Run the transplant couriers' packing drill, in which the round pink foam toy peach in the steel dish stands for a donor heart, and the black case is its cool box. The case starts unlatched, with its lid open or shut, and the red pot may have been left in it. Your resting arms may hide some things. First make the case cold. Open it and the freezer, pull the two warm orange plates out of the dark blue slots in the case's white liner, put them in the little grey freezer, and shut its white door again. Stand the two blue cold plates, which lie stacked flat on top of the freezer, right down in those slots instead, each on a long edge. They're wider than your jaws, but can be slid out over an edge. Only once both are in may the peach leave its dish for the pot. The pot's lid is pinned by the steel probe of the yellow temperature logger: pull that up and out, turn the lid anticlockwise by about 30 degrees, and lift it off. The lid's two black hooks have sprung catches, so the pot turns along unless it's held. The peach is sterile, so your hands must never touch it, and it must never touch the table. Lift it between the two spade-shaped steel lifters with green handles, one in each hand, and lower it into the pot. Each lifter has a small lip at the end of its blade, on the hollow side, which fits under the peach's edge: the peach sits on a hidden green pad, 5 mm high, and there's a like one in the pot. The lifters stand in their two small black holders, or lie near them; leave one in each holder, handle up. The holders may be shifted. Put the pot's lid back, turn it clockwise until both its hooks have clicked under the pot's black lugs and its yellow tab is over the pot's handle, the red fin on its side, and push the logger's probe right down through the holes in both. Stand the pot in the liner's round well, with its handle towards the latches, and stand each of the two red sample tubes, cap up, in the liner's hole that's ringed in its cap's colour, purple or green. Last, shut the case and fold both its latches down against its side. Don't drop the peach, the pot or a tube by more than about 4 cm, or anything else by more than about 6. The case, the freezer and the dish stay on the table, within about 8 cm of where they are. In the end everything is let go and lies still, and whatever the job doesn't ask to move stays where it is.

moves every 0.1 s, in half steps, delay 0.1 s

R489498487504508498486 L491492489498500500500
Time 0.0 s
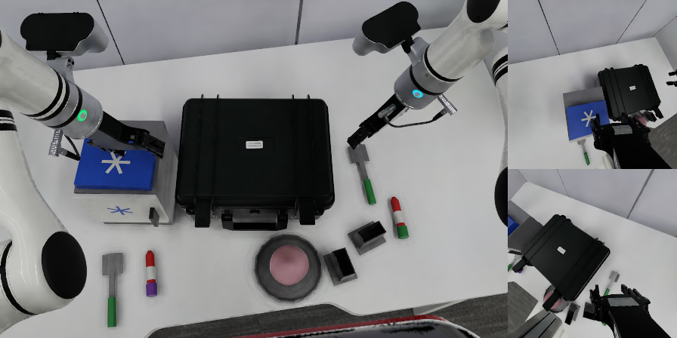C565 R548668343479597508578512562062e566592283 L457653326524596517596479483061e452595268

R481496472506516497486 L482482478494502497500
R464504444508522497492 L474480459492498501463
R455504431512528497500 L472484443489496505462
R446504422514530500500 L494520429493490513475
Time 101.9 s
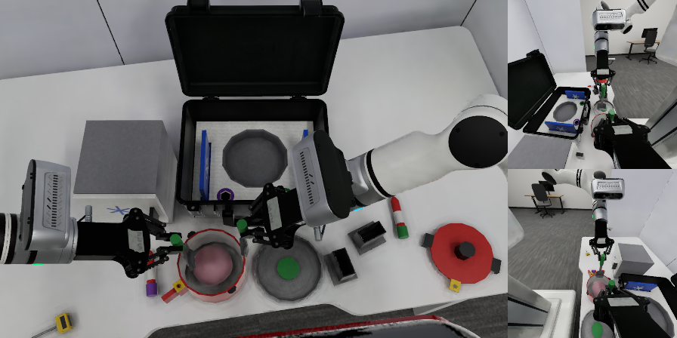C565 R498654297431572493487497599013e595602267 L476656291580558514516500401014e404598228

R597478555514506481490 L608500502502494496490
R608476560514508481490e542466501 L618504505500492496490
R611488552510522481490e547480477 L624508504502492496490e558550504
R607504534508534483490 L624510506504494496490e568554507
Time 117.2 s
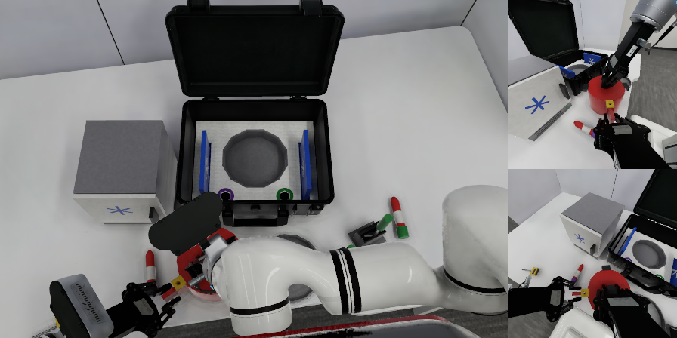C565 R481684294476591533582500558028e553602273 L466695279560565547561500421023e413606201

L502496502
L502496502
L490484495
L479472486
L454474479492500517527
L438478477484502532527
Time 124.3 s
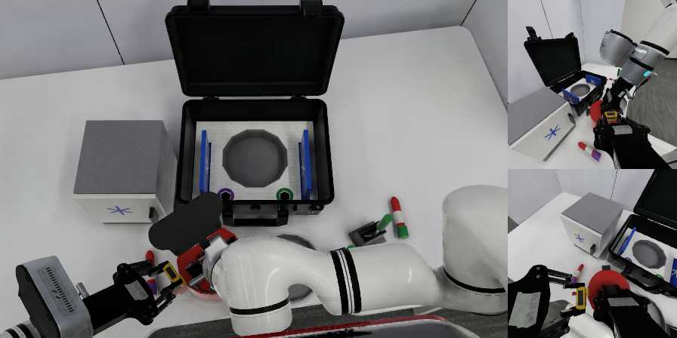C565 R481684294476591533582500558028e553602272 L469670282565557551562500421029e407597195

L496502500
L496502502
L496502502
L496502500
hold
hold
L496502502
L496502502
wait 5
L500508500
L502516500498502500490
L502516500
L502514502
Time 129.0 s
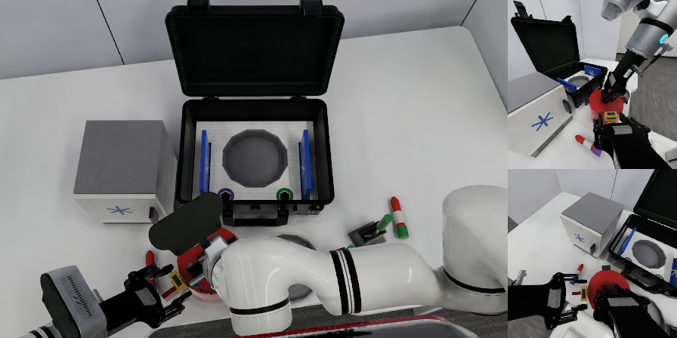C565 R481684294476591533582500558036e553602272 L469685283565558549561500420049e414606199

hold
hold
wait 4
R505482494
R509464487
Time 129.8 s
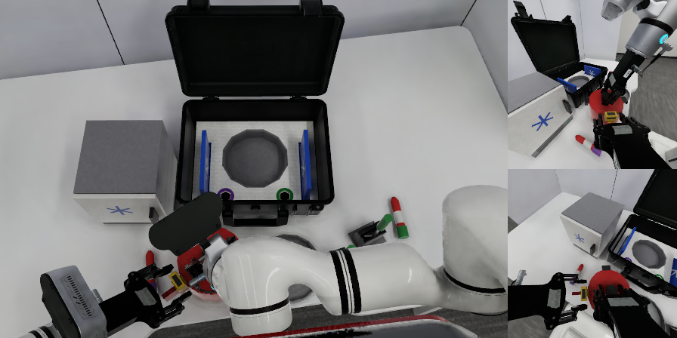C565 R481684294476591533582500558045e553602273 L469685283565558549561500420049e414606199

R531446493 L504484502
R550434500500504498500e534462542 L508468505502500500500
R586442526500510498500e565460547 L513454509503502506500
R607450552504508498500 L519446510501502510500
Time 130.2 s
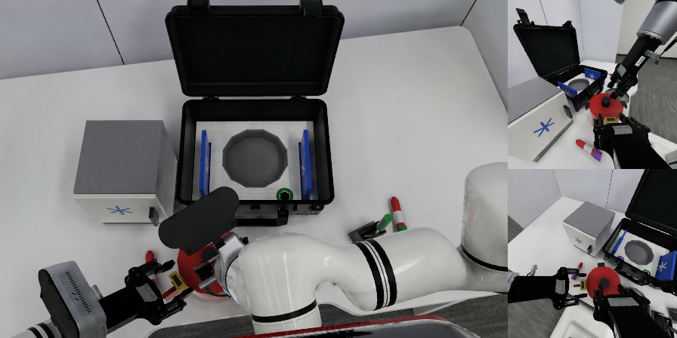C565 R487673291476591533583502556045e559598277 L471680284565557550561500421049e411603199

R626460562504514498500 L521464514494504517500
R580480537502510498500 L511488513494504515500
R583482533502510498500 L510492517498508520500e485494541
R552486518500506500500 L509498509492502515500e502508522
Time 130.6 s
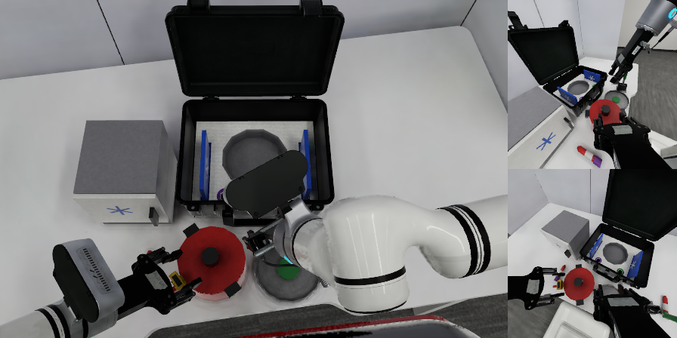C565 R506665300478591536586501551045e575593282 L474674286560566546561500421049e403597205

R583490529502512496489 L516498518494504519500
R605486530502516500489 L518510516481498522500
R637490535504522498492e616494452 L520506520488502519500
R642498530506524499500e616498436 L514504516493502513500
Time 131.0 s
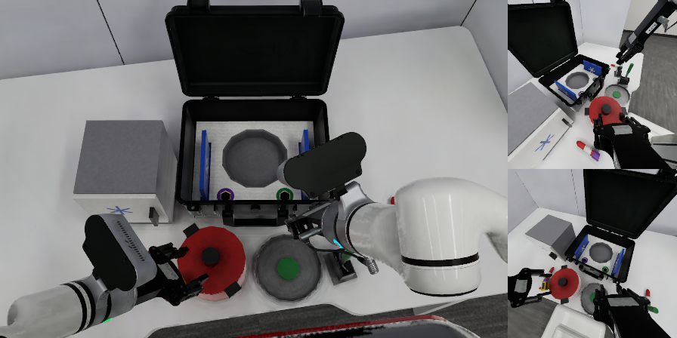C565 R522662305480590539590500544036e591590279 L477676288550578538561499421049e406601212

R643510520506526499500 L508504505495500508500
R641508520506524499500 L508498503
R641508520506524501500
R643508520508526501500e586470399 L504498502
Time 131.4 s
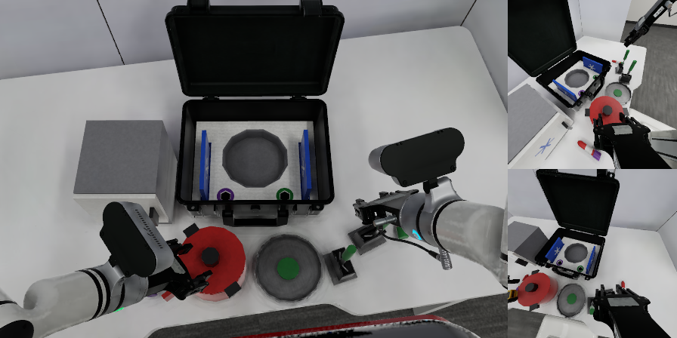C565 R549662310486588546596500529035e612588264 L478676289546581536561500421049e408604217

R636526509512526499500e564494378 L504498502
R625546496516526500500 L504498502
R587566481520522502500 L504498502
R555578472524516503500 L504498502
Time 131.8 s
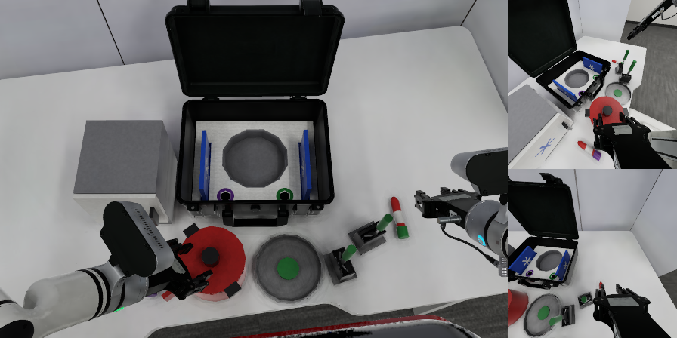C565 R573667314494581559599499512035e622588240 L478676289546581536561500421049e408604217

R518584464524512505500
R506584462524512503500
R488582460524506505500e375572357
R482582460524502505500
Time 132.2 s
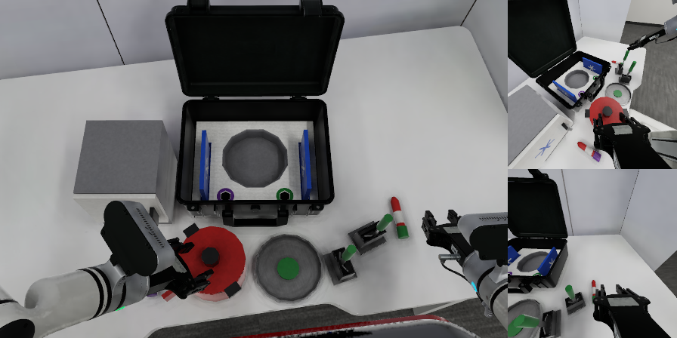C565 R579682310498567574600498505035e609601213 L478676289546581536561500421049e408604217

R469582456521496506500
R449588448519490506500e272554471
R431572452518494516500e374532512
R456534479525500515500e444524530
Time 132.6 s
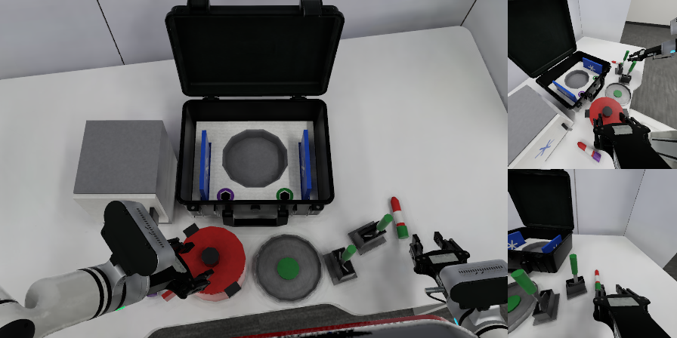C565 R575696304492558581599496513035e577612197 L478676289546581536561500421049e408604217

R490512495517506508500e477514522
R489500505505504509500
R495496506
hold
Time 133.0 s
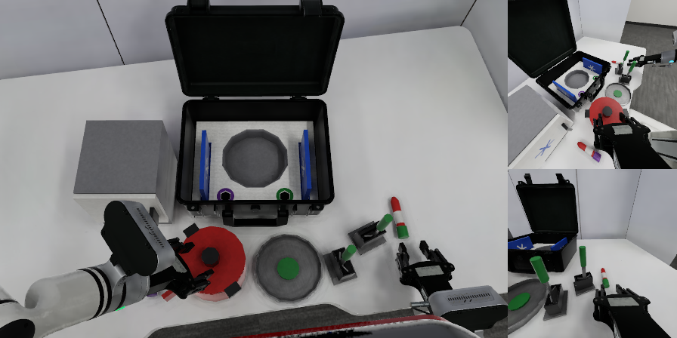C565 R572699302490550586599500511035e571615201 L478676289546581536561500421049e408604218

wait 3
R498508516 L507514507
R497516530 L515526514
R490518539 L520532516
R489520541 L522534519
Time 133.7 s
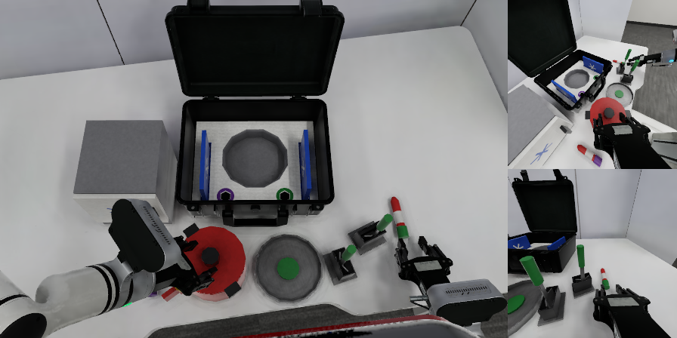C565 R572702305491550586599500511035e572616204 L480679291546581536561500421049e410606219

R492518535 L519530514
R491512531 L515522510
R494504517502502500466 L508512505500500500460
R495500508502502500466 L504504500500500500460
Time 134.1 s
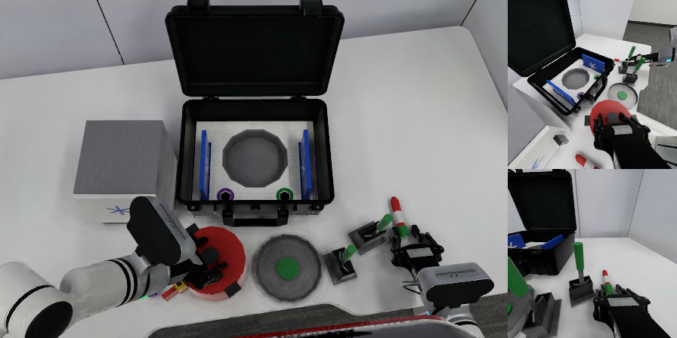C565 R571705311491550586599500511028e574619211 L483685294546581536561500421043e414608222

R498502502500500502480 L500502498500500500463
R498502500500500500482 L498502498500500500473
R500500498500500498482 L500500498500500500473
R500500498498500500482 L498502498500500500473
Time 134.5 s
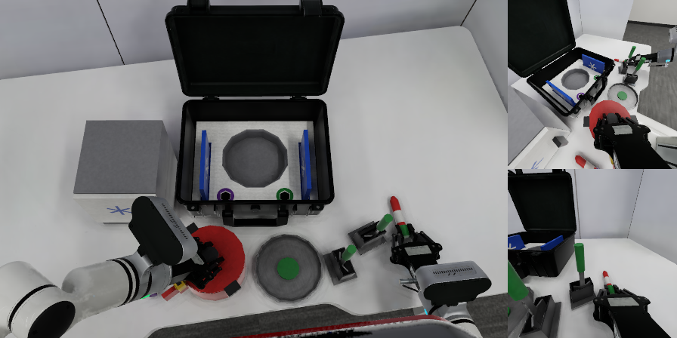C565 R571705312491550586599500510019e574619211 L484685294546581536561500421028e414609222

R502482498 L498482498
R504464498 L500462498
R516444500500492482490 L500428504502492500490
R522434498496482465490 L499404506502484500490
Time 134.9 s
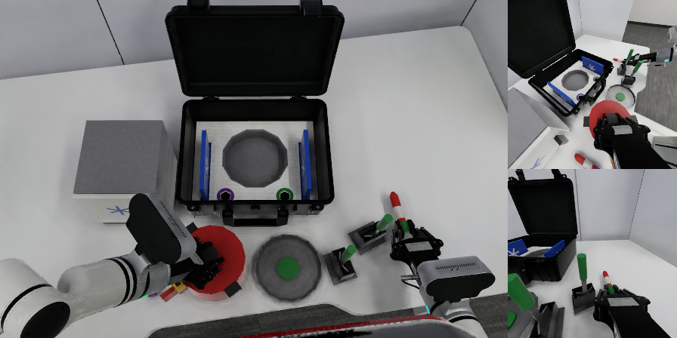C565 R570699313490550586599499512019e576617207 L484679293546581536563499422028e413608222

R528440501496472447490 L500390504502484500490
R532456502493466435490 L496390500502484502490
R522460504493460433490 L506396523504478502490e532512556
R519456510493456433490 L514406542502472502490e559516589
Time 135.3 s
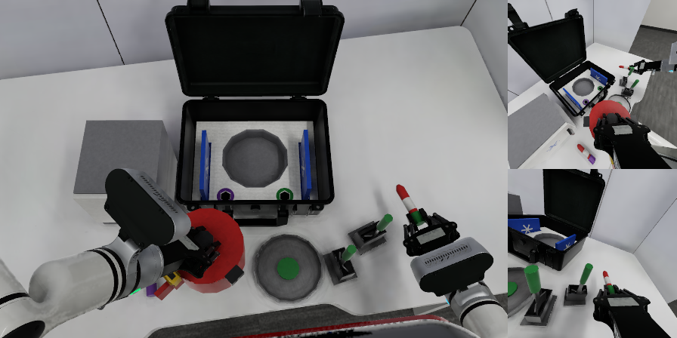C565 R572688313491557582587464534019e586612202 L483658294539582542574499432028e415608227

R519454514493456433490 L530444572500468500490
R516448518495454435490e595468555 L538482595500466502490
R510446521495452437490e589464572 L537502599500464502490
R502448520492452441490 L539502599502466500490
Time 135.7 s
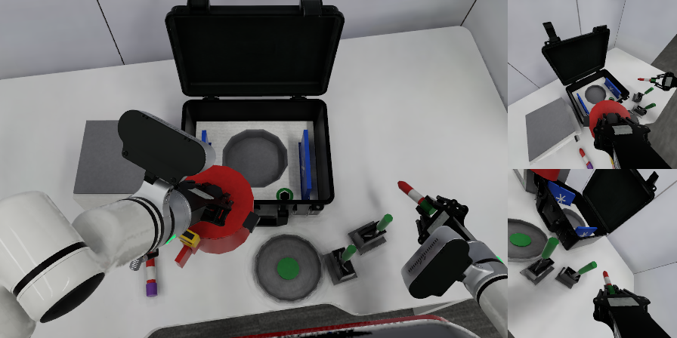C565 R573679315493565576545434560019e604606210 L488650310526583549589500454028e430609245

R497446524492448441490 L537504599502466500490e567472570
R495448528494448441490 L539504601504466500490e565460571
R487450529494446443490 L539502603506468503490
R481452528494446445490 L539504601506466501490
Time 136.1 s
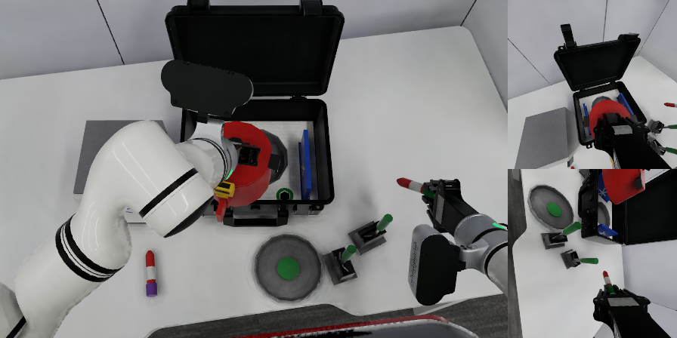C565 R572671318495572569490431572019e618597232 L494652330511583555598500480028e445604258

R475452529494444447490 L535518584506472499490
R471456527492442449490 L531534568506480499490e553458532
R465460526493442451490 L516552538504488500490e526474519
R463464524493440451490e467442599 L506556521
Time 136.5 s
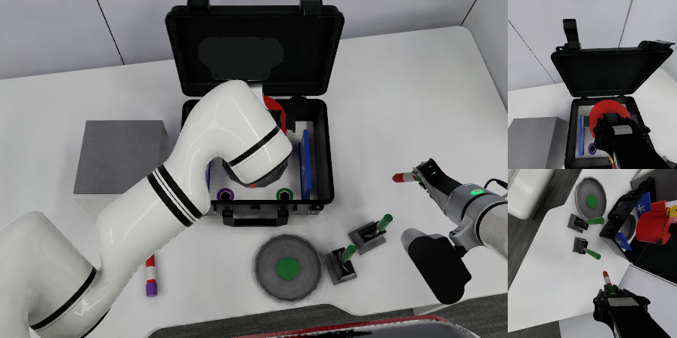C565 R566663322497579561437451560019e618585257 L500658346501581558600499500028e458598265

R458472519491438455490 L499548506
R458478517491440457490 L504534500
R460482518492442459490 L502516502e495488510
R458482517494444463490 L500504502e488482517
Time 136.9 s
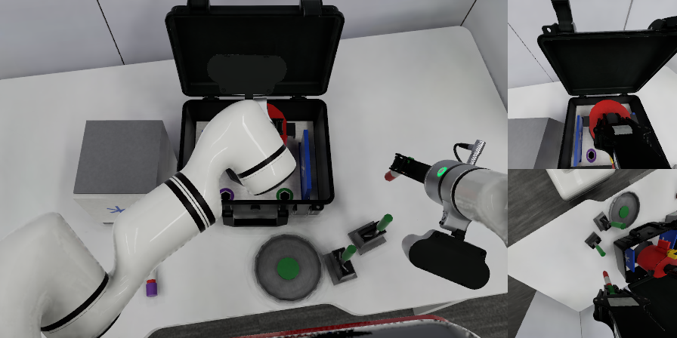C565 R559660324499584554405482526019e610574274 L501668347500581558600500501028e460598265

R466486512495460473490 L495494510
R473490511496472483490 L495494510
R485496504497486492490 L497496506
R494498501 L497496506e495490508
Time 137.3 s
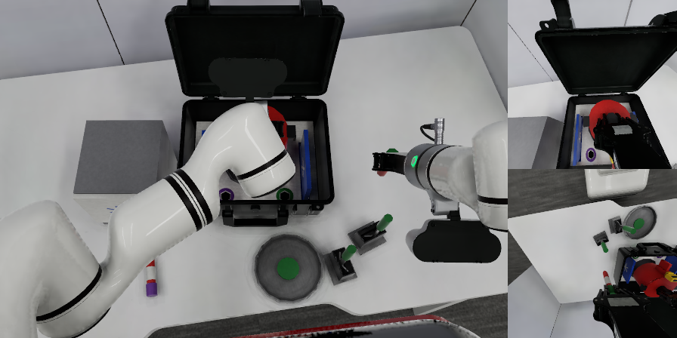C565 R553658326500587550400500500019e603567282 L501668347500581558600500500028e459596267

L497496506e495490508
L495496508
L497496506
L497496506
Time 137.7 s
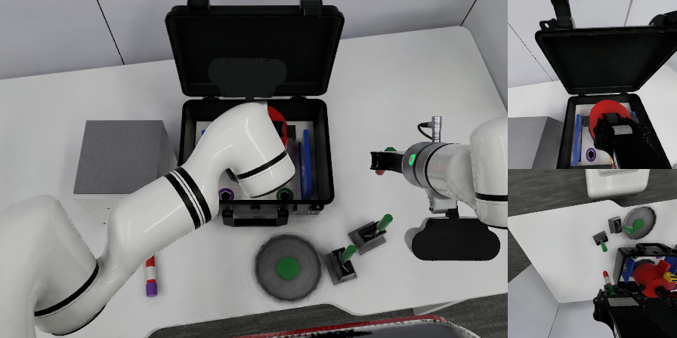C565 R553657326500587550400500499019e602566283 L501668347500581558600500500028e459595267

L497496506
L497496506
L497496506
L497496506
L497496506
L498498504
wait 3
L498514502
L500530502
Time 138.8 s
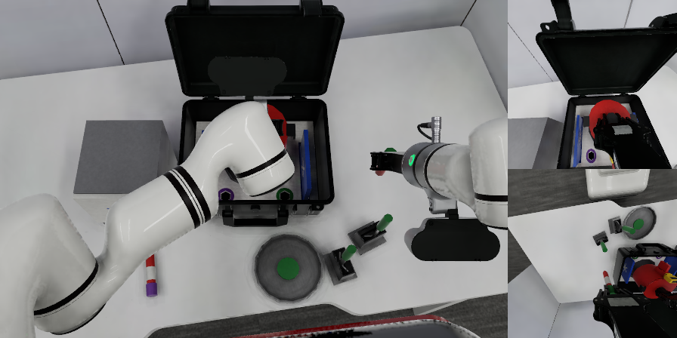C565 R553658326500587550400500499019e602567283 L501668348500581559600500500028e459595267

L502542496
L507544495
L504538496e510494503
L504532496e510490505
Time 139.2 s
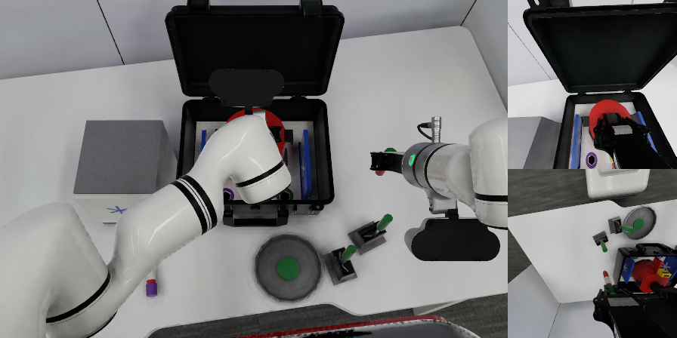C565 R553658326500587550400500499019e602567283 L501674348500580560600500500028e461596266

L500500500500500500490
L500500500
L498506498
L503498494
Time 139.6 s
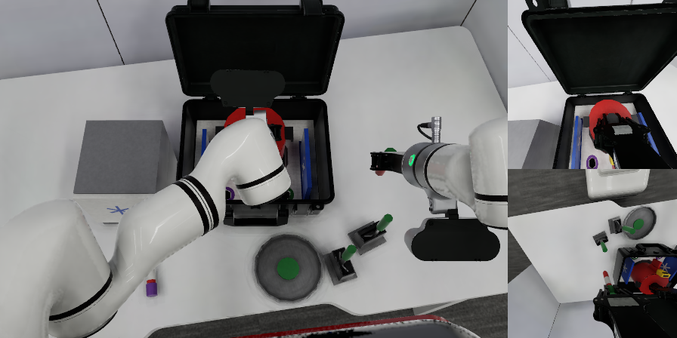C565 R553658326500587550400500499019e602567283 L501675349499579561600501500028e461595267

L504496496
hold
hold
hold
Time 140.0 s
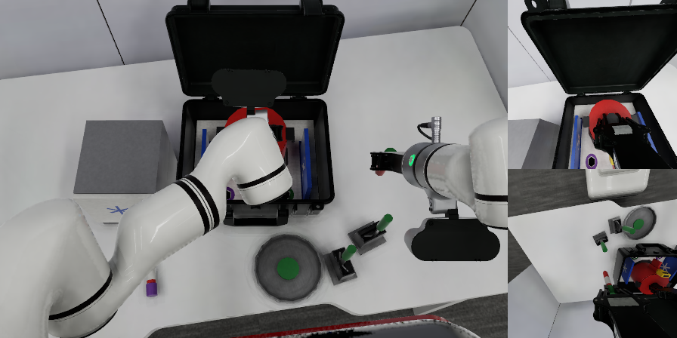C565 R553658326500587550400500499018e602567283 L501675349500580561600501500028e461595267

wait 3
L500498496498498500490
L503496494494498499490
L505494494494498501490
L502494496496498502490
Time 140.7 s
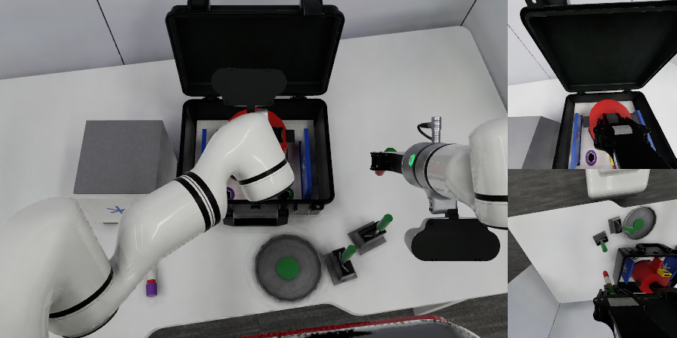C565 R553658326500587550400500499018e602567283 L501674348499581558600501501028e462594267

L501498494e501484512
L502500496e499486510
L502504504
L504512504
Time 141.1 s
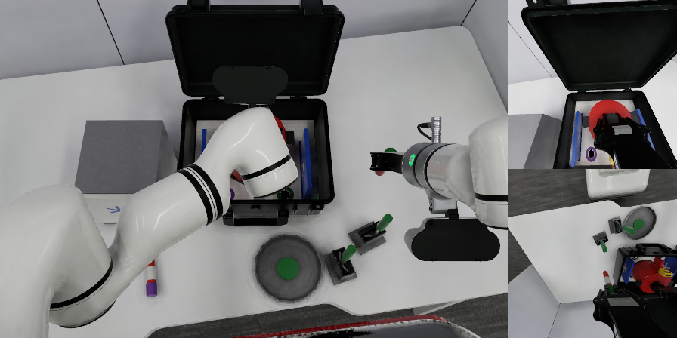C565 R553658326500587550400500499018e602567283 L501674347498582557600501502028e462592269

L504512498
L506512499
L504516500
L502520498e512492503
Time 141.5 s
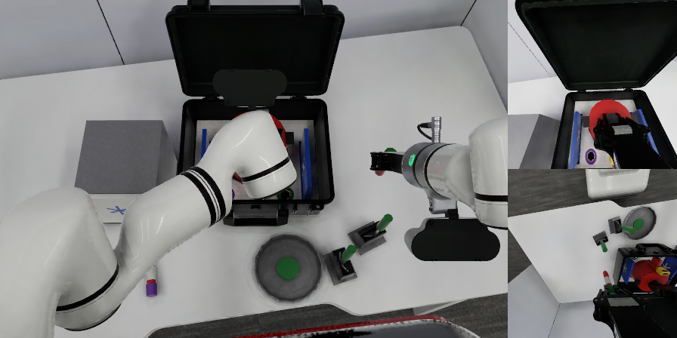C565 R553658326500587550400500499018e602567283 L501677347498582557600501502028e464592268

L504518498e512490503
L504508504
L502508502
L504512498
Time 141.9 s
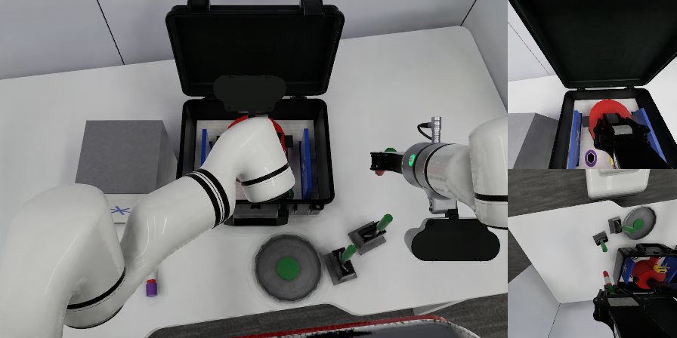C565 R553658326500587550400500499018e602567283 L501680348498582557600501502028e465592268

L504508498
L504502498
L504500500
hold
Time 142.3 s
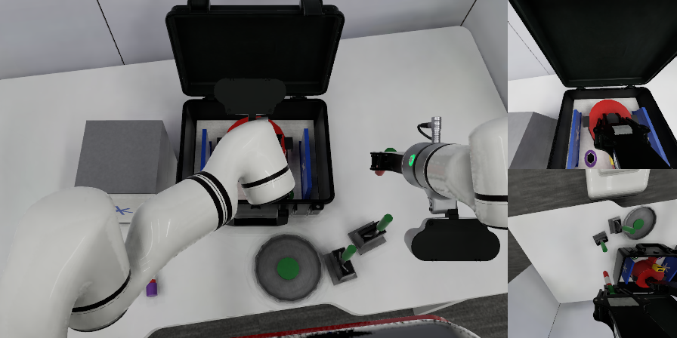C565 R553658326500587550400500499018e602567283 L501681347498582557600501502028e466592268

hold
L504500498
L504500498
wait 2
L502500498500500500519
L502500500500500500519
L502500500500500500516
hold
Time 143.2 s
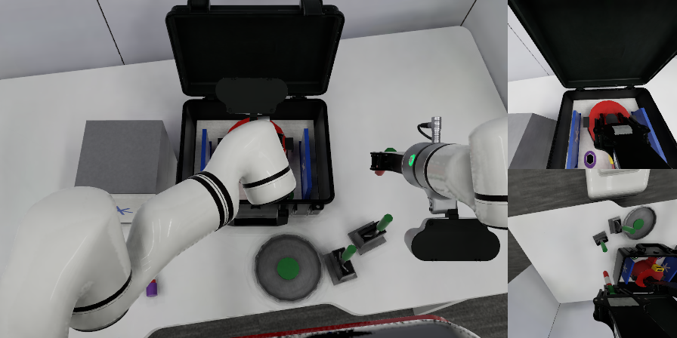C565 R553658326500587550400500499018e602567283 L501681348498582557600501501044e466592268

L498504496
L498504498
L498504498
L498504498
L500502496
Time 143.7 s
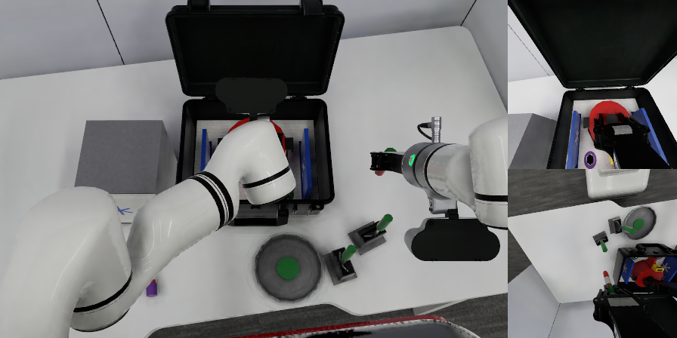C565 R553658326500587550400500499018e602567283 L501681348498582557600501501046e466592268

L500488486
L498474478
R484500500 L480458462498502502500
R466502500 L472448447
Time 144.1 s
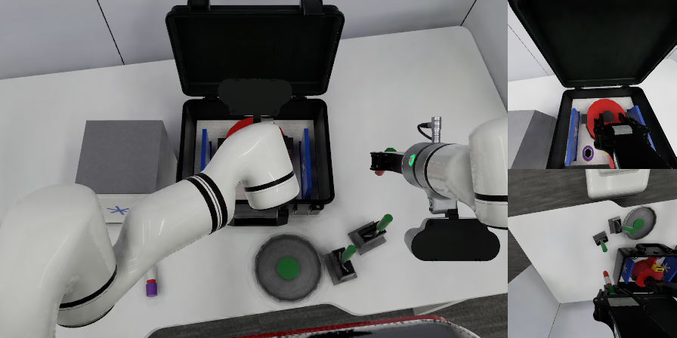C565 R552658326500587550400500500018e601567283 L503676344500582557600501500046e461592269

R432504499 L445454430498506500500
R410504498 L431460418498512498500e374496492
R386504495 L411478412496510500488e376496478
R376506494498496502490 L416490408496512502488
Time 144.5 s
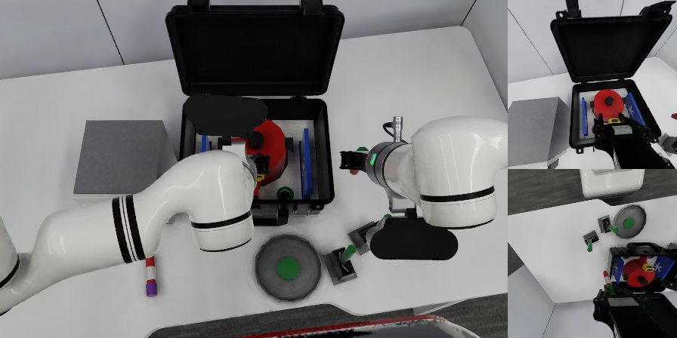C565 R540658327501587550400501501018e589571288 L494666328505583556600499492044e439592268

R378512493 L416508406496512502492
R392516492 L416518406496512502500
R428540492 L418530406496508502500
R456560493 L423536409500504502500
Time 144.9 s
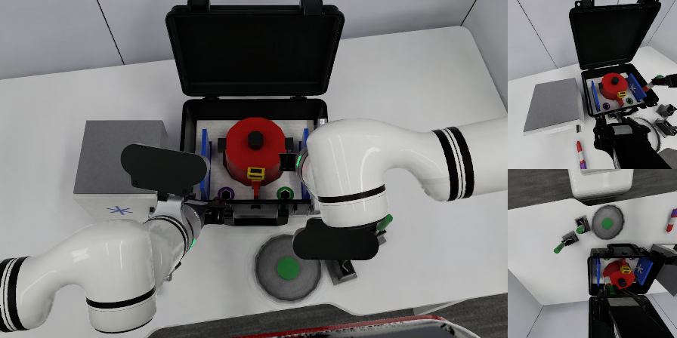C565 R518661327500587550400500500018e570576291 L479668309511584554598499482034e419593257

R483568494 L433544416508498501500e441540381
R493566493 L442550421512494499500e457552356
R501550494 L454556427514488498500
R498536496 L463554436519486496500
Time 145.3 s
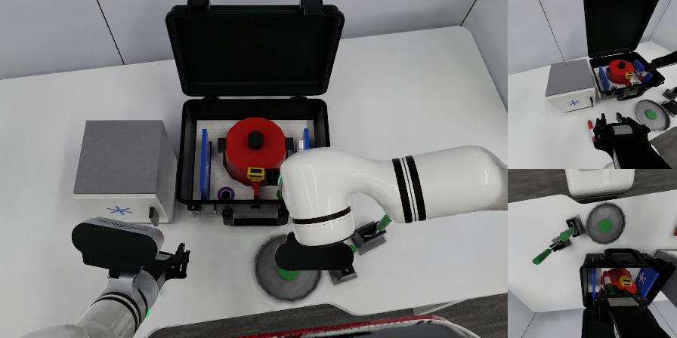C565 R515674326500587550400500499018e565582288 L466676293510579560599501484034e408599233

R498518500 L468554442523484496500e526536336
R498506498 L472554443522484498500e548530334
R500502498 L478556445522480498500
L481554454524480499500
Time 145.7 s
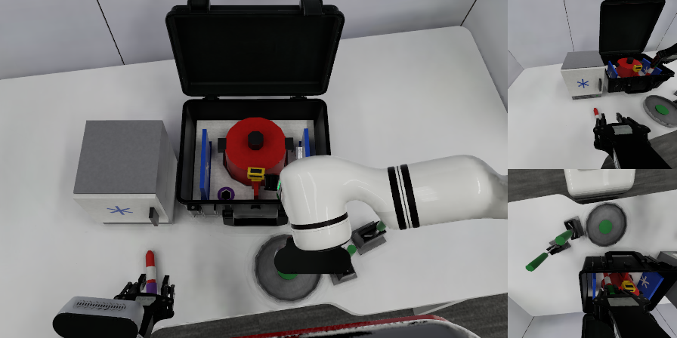C565 R515677326499587549400500499018e564585287 L459687282503568574600500496034e414606204

L492552461524480501500e596528430
L497548470524480503500e609536458
L504536478518482502500
L503522488514486504500
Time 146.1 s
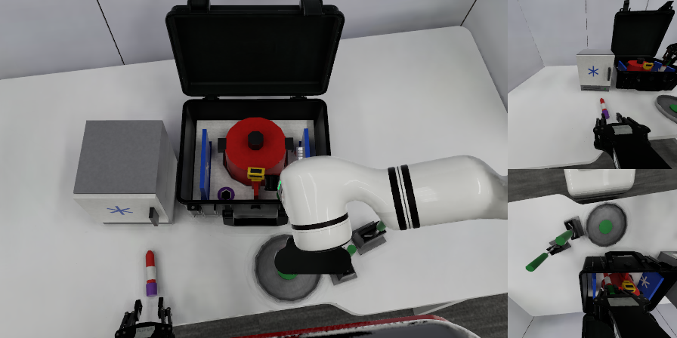C565 R515677326499587549400500499018e565585287 L456697275491554584599498512034e431612192

L504508496506494501500
Le515500494
Le507498491
L497504494
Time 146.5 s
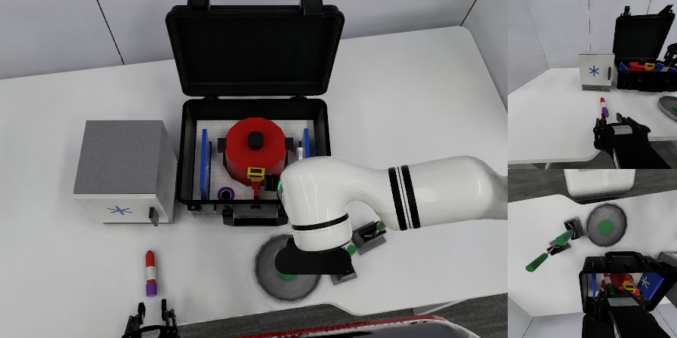C565 R515677326499587549400500499018e565585287 L457699275488550586599499515034e438615192

L498502496
L498502496
L498502496
L498502498
L498502498
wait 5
R498502502 L495504506
R496504502 L494508513500498502500
R496504500 L496508518
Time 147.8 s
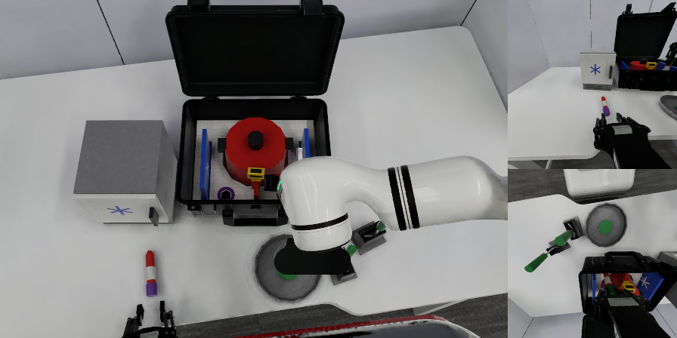C565 R515677326499587549400500499018e565585287 L456700275487550585599499516034e439615192

R496502500 L500506514
L496506514e514502500
L496508516e516504500
L498510514
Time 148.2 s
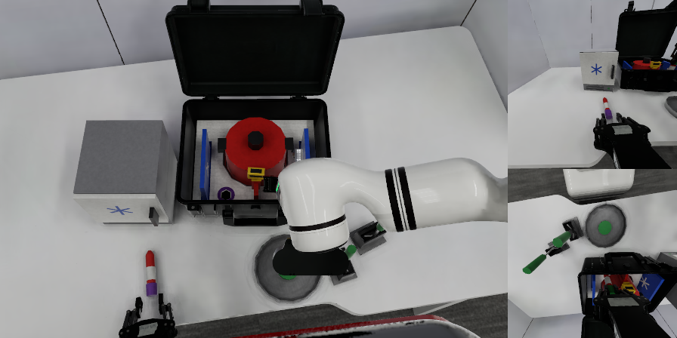C565 R515678326499587549400500499018e564585287 L455701278486550585599499517034e440616193

L498508514500500502500
R500506502 L500504518
R500516502 L500506518
R500518500 L498508516
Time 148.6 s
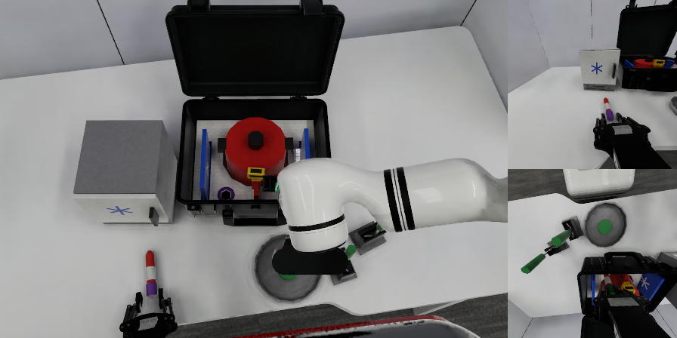C565 R514679326499587549400500499018e564586287 L454703281485550585599500517034e442617195

R500520496 L498508516
R500520498 L500506514
R500522498 L500506514
R498514500 L501504510
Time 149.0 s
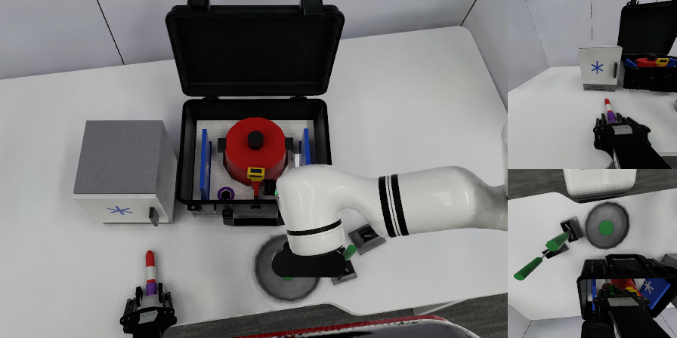C565 R515683326500587549400500499018e563588286 L454705283485550585599500517034e442618198

R498514500 L501500506
R500518500
R500514500e503518490
R500506500e503512492
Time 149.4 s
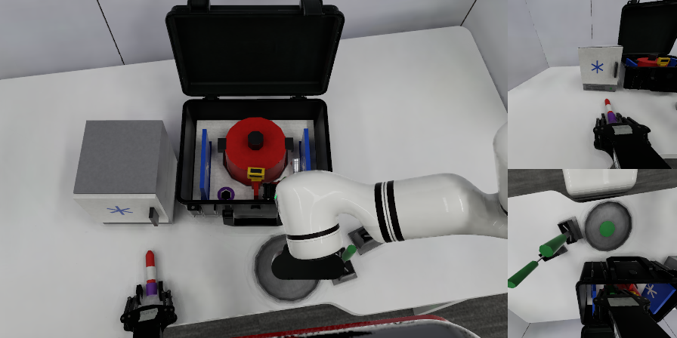C565 R514686326500587549400500499018e562590284 L454705284485550585599500517034e443618199

R500502500
hold
hold
hold
R500500500498500500514 L500500502500500500466
